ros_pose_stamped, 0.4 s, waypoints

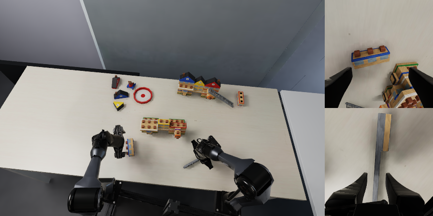R 206 -164 50, 13 -21 -97, -82 -57 1, 33. L 219 259 99, 32 -23 -92, 94 22 27, 97. Camera -120 43 1056, 51 3 -86, 10 -99 3
right_pose: {position: {x: 0.2064, y: -0.1639, z: 0.0503}, orientation: {x: 0.879, y: -0.460, z: 0.106, w: 0.062}}
right_gripper: {position: 0.0332}
left_pose: {position: {x: 0.2186, y: 0.2585, z: 0.0989}, orientation: {x: 0.626, y: 0.753, z: 0.012, w: 0.201}}
left_gripper: {position: 0.0974}

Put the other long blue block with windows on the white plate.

right_pose: {position: {x: 0.2046, y: -0.1645, z: 0.0490}, orientation: {x: 0.876, y: -0.468, z: 0.103, w: 0.063}}
right_gripper: {position: 0.0322}
left_pose: {position: {x: 0.2144, y: 0.2657, z: 0.0630}, orientation: {x: 0.603, y: 0.786, z: -0.080, w: 0.106}}
left_gripper: {position: 0.0970}
